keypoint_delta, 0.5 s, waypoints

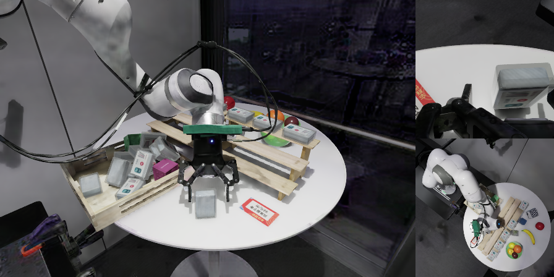R -3 412 420, 1 70 -71, -100 0 -1, 83. Camera 453, -1 49 87, 100 1 0

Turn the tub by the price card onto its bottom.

R497497500458501499543501500
